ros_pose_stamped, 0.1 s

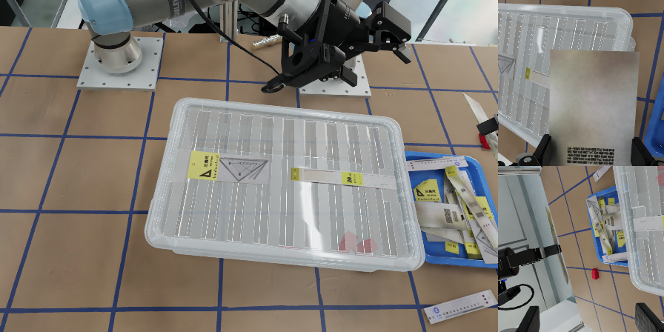R 496 243 477, 3 83 -56, -25 -53 -81, 87. L 536 489 367, 0 -52 -85, -10 85 -52, 73. Camera 870 7 830, -49 6 -87, 2 100 6
right_pose: {position: {x: 0.4956, y: 0.2429, z: 0.4773}, orientation: {x: -0.875, y: 0.118, z: 0.046, w: 0.468}}
right_gripper: {position: 0.0872}
left_pose: {position: {x: 0.5358, y: 0.4893, z: 0.3672}, orientation: {x: 0.049, y: -0.962, z: 0.269, w: 0.014}}
left_gripper: {position: 0.0733}

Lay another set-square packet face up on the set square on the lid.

right_pose: {position: {x: 0.4837, y: 0.2778, z: 0.4743}, orientation: {x: -0.803, y: 0.329, z: 0.182, w: 0.461}}
right_gripper: {position: 0.0876}
left_pose: {position: {x: 0.5083, y: 0.4248, z: 0.3813}, orientation: {x: -0.173, y: -0.916, z: 0.354, w: -0.077}}
left_gripper: {position: 0.0623}
